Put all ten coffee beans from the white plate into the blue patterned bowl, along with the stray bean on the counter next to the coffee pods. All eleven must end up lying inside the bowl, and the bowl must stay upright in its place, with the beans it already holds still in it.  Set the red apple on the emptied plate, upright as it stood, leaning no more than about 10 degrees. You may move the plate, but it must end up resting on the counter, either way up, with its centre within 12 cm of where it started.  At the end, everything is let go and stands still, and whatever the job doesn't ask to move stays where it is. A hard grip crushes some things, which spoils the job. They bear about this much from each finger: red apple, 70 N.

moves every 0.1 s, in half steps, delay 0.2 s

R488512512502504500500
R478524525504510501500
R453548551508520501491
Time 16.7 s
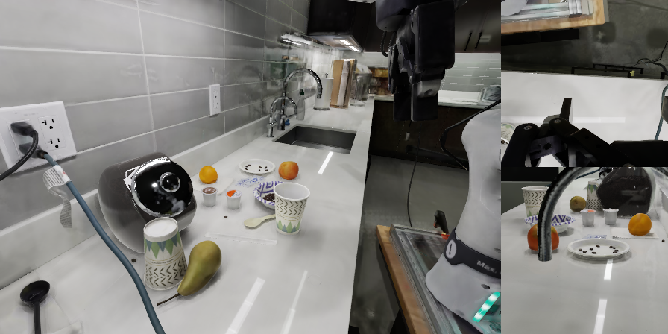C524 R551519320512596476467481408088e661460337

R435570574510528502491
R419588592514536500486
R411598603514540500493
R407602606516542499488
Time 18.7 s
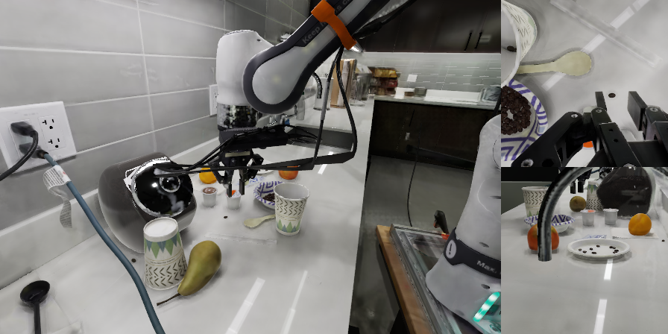C524 R492579383499600504407500462030e593454355

R482502519506506503500
R489498514504504503500
R494496511
R494496511
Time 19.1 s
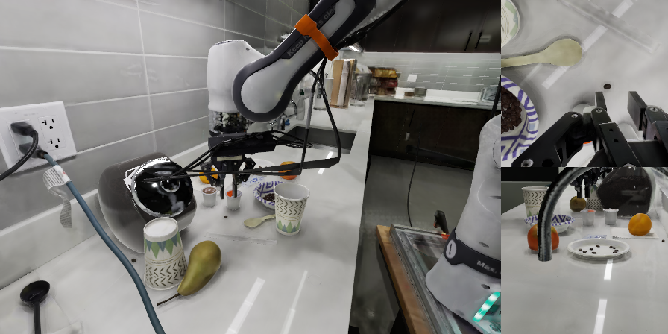C524 R489581386499600504406501465030e589456357

R496496510
R496496510
R499498506
hold
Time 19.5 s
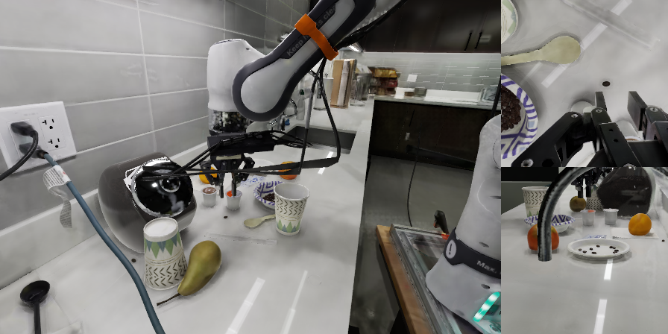C524 R488581387498600505406500466030e589456357

hold
hold
hold
R500506502500510500500
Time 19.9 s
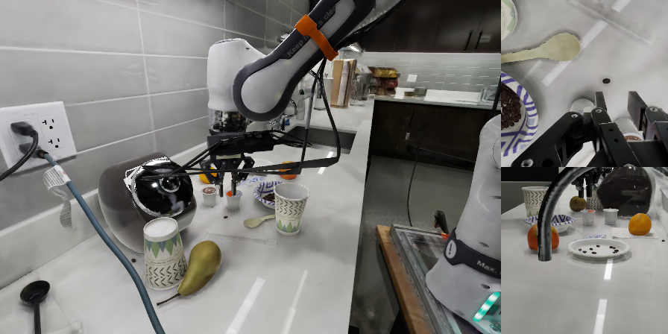C524 R488581387498600506406500467030e589456357

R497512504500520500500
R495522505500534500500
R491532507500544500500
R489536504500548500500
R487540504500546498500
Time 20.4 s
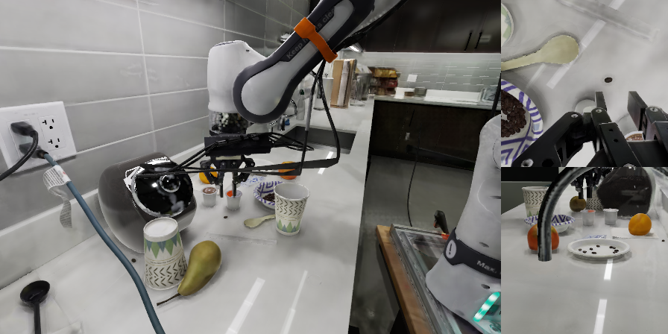C524 R488583388499600506402500481030e587457358

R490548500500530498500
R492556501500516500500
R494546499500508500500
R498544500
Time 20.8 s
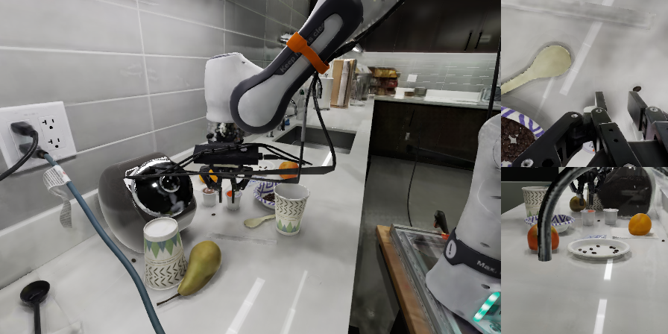C524 R487590389500600506400500500030e583459360

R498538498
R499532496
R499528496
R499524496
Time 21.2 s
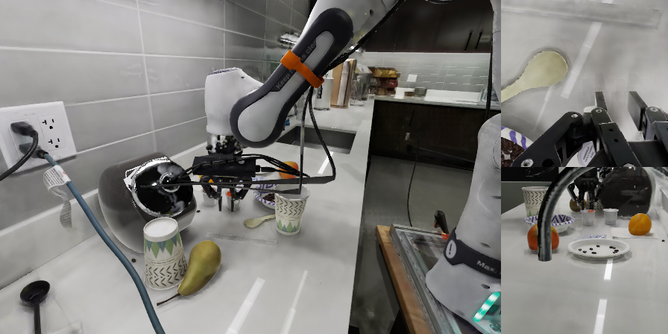C524 R487596389500600506400500501030e580461361

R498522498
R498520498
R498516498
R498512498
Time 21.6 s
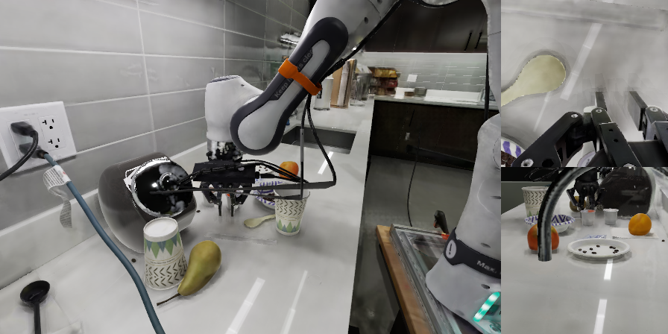C524 R487599390500600506400500501030e578462362

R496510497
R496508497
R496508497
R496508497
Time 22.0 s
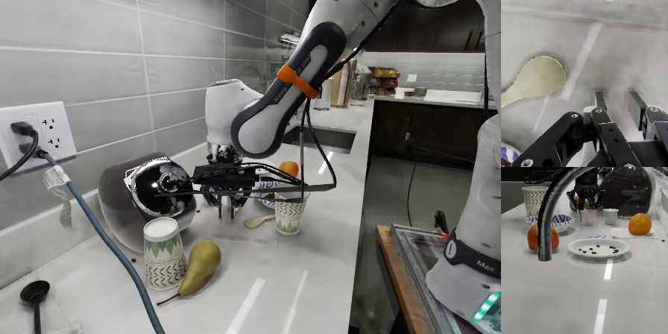C524 R487600390500600506400500501030e577463362

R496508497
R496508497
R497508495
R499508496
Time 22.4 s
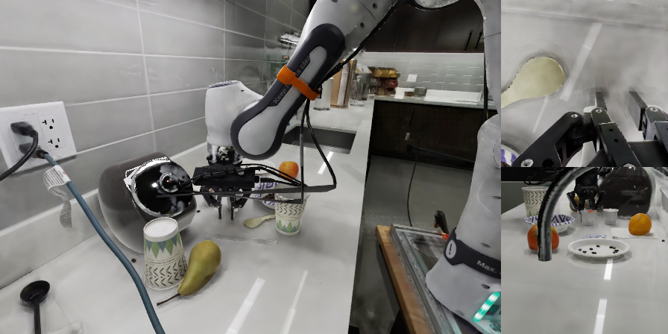C524 R487601390500600506400500501030e577463362

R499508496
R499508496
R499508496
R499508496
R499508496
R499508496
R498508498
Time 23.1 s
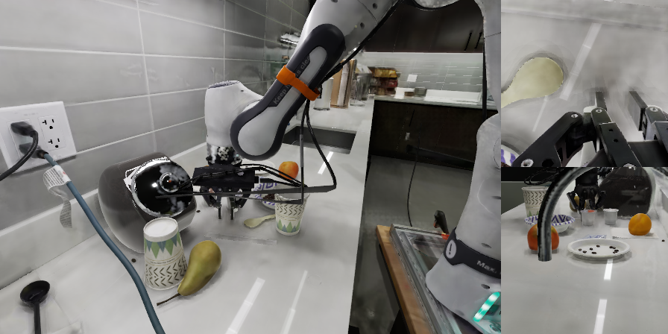C524 R487601390500600507400500501030e577463362

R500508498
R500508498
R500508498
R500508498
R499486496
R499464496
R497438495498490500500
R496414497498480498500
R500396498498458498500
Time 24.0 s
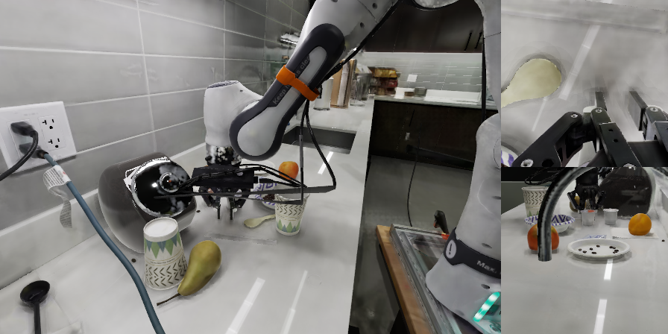C524 R485599390500600507400500499030e578463361

R503386496496442497500
R505400493494430497500
R510420491493424495500
R510444491493420495500
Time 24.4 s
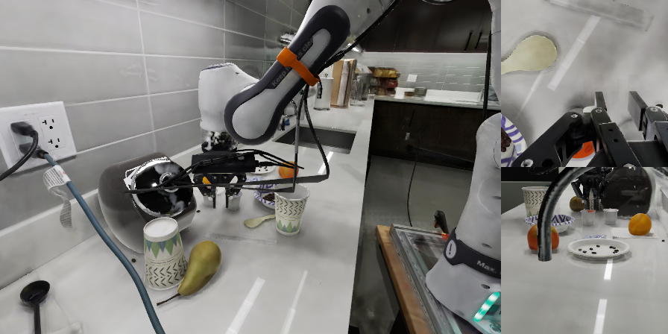C524 R483589390498600508403500477030e580461360

R508462491493418495500
R506470491493416495500
R504472490493416495500
R502472490493416495500
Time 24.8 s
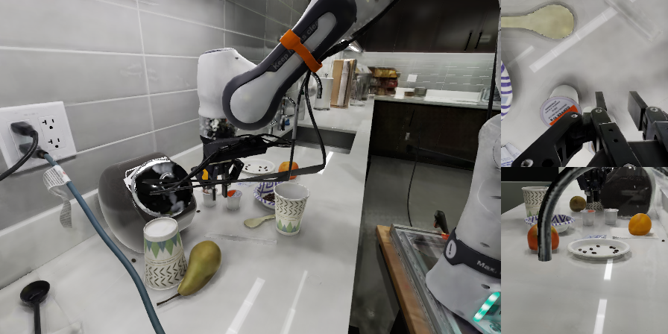C524 R482585390497600507423502437030e583459360

R499472492493416495500
R497474491493416493500
R495474491491416492500
R493476493491416494500
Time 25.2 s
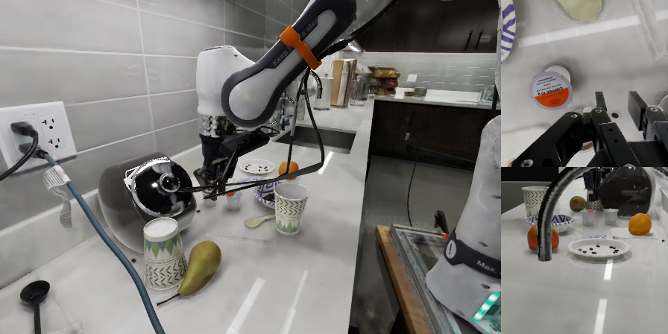C524 R481583389497600506451504413030e583459361

R493476493491416494500
R493478493493416495500
R493476493493416495500
R495476493493420495500
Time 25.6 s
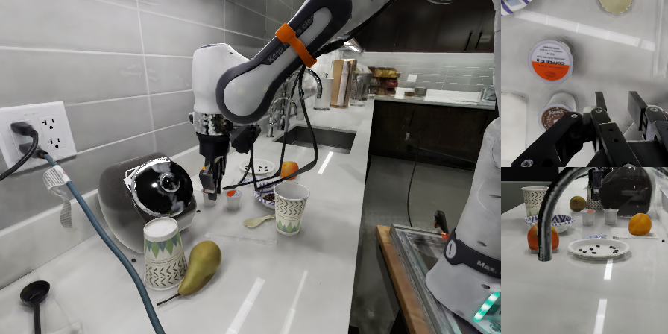C524 R479583388498600504495504400030e582460362

R497476495493426495500
R498476498494436497500
R498476500494444497500
R500476500494456497500
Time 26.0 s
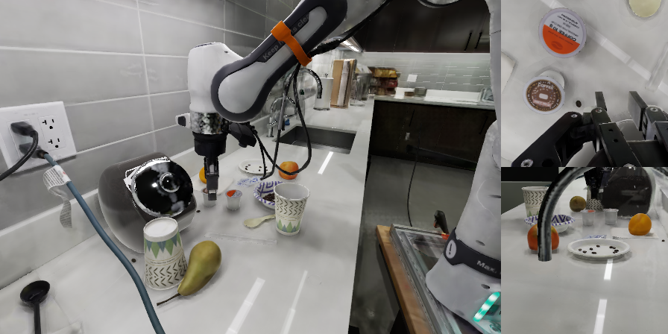C524 R477583388499600502530503404030e581461363

R502476500494466497500
R504476501496478497500
R504478501496484497500
R506478501496490497500
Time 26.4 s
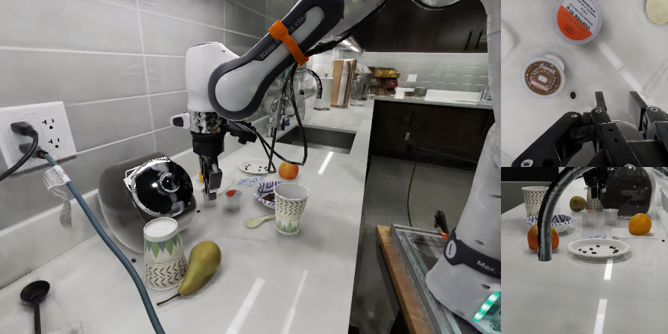C524 R477582387499600502542502409030e581462364

R506478501496492497500
R508476501496492499500
R506478501498494500500
R506484499
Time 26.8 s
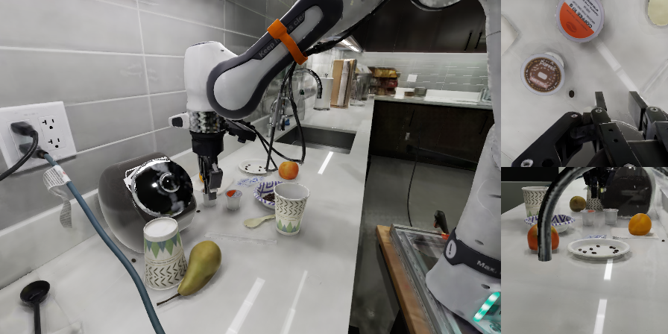C524 R477582388500600501545501411030e581462364

R507488497
R507492495
R505494495
R505498497
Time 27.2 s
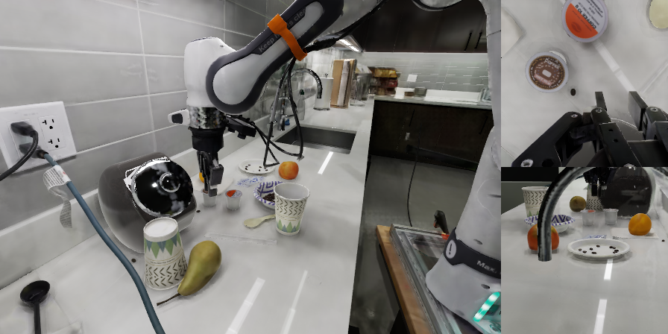C524 R477580388500600501547501412030e581461365

R505500497
R506502499
R506504499
R504502499
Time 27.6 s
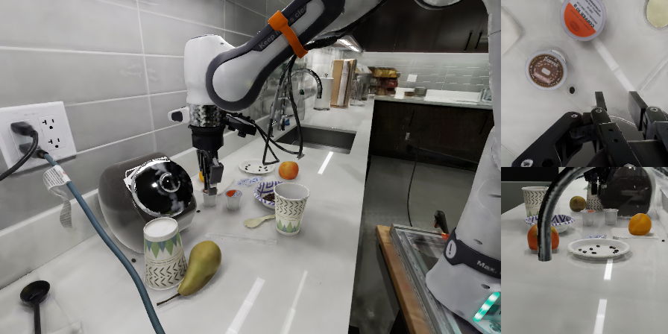C524 R477579388500600500546500411030e582461364

hold
hold
hold
hold
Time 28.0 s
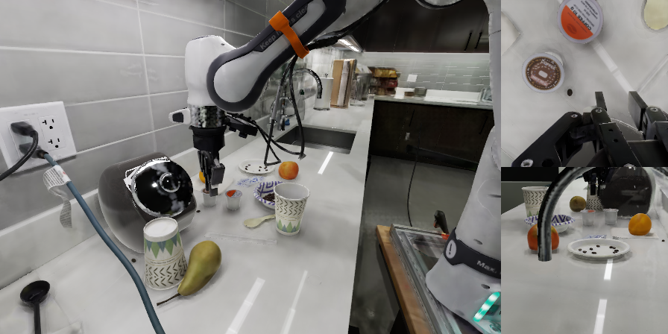C524 R478580387500600500547500411030e582461364

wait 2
R490506509497492504500
R484510513495482505500
R474518524493466507500
R464526530490456509500
R453532535490450510500
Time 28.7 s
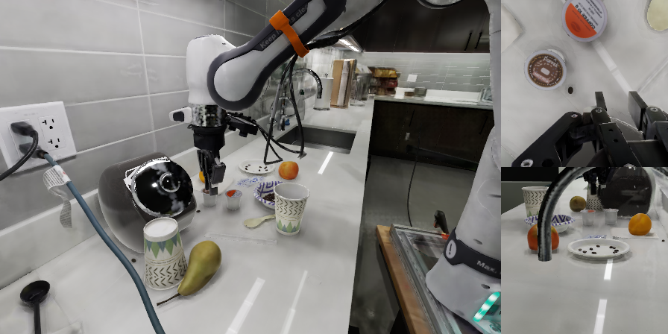C524 R477579389499600499553500415030e582461365

R445536535488448512500
R440534532486448512500
R438534530486450512500
R444534521488460510500
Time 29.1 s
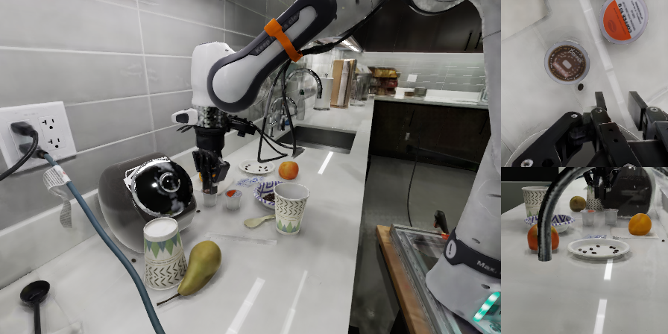C524 R474583394495600494573500432030e580464369

R451536514490470509500
R459540503493482505500
R466546496493490505500
R471550493495494503500
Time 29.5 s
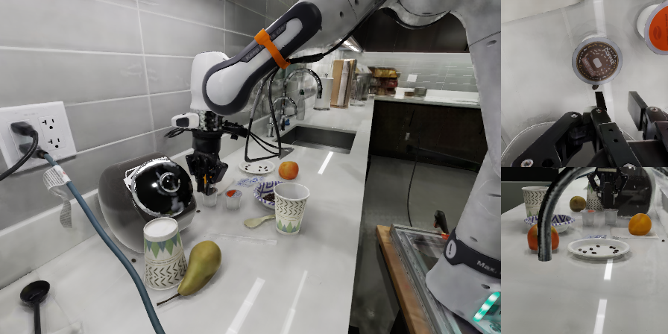C524 R471587397493599490584500446030e577468374

R473552493
R476540496
R476534498
R478530500
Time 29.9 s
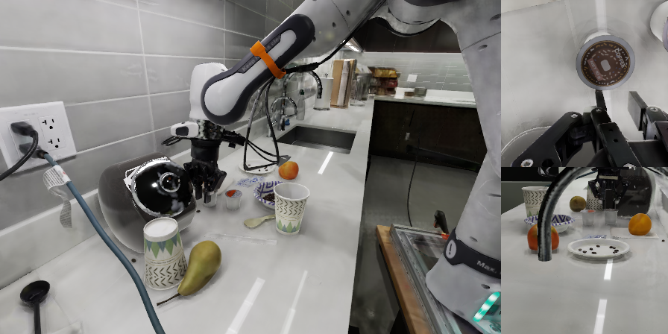C524 R469593396493599487585500447030e575470377

R478526500
R478524500
R478524500
R478524500
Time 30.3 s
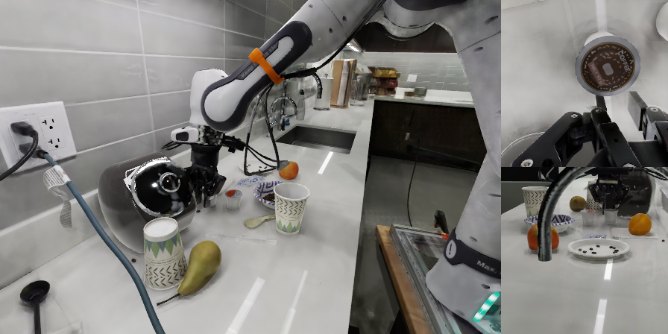C524 R469595395492599487585500447030e574472377

R477526502
R477526502
R477524504
R477524504
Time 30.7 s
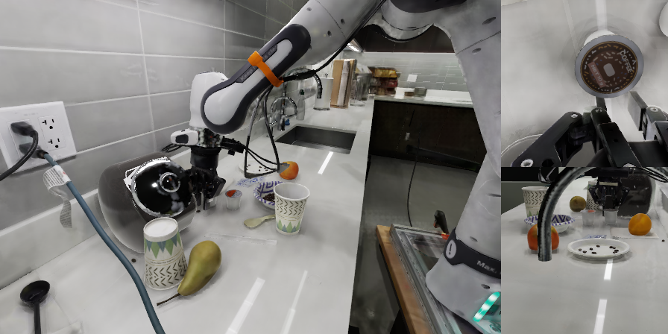C524 R469597395492599486585499447030e574472378

R479522506
R479522506
R478520508
R478520508
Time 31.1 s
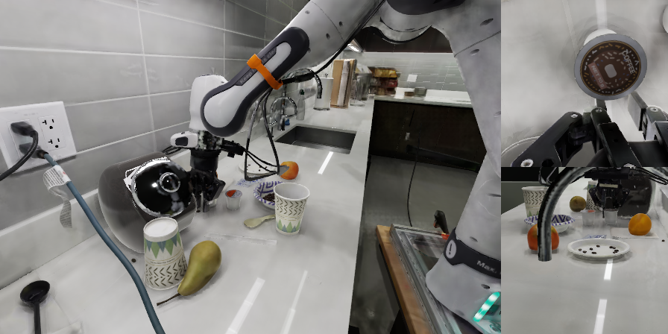C524 R469598394492599486585499447030e573473378

R478522508
R478522508
R480520509
R480518511
